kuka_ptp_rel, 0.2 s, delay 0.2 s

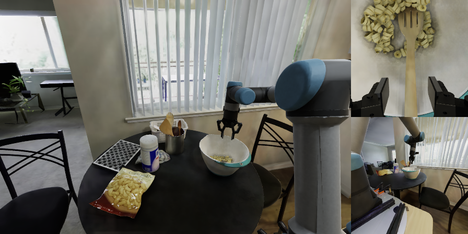R joints -192 -66 87 -103 -87 23, 620 17 247, -13 9 -99, -58 -81 0, 42. Camera -97 527 744, 88 -25 -41, -27 -96 0

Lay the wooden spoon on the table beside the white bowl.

PTP_REL {A1 -0.11, A2 2.20, A3 1.00, A4 0.07, A5 1.15, A6 -0.18}
GRIP(42.1)
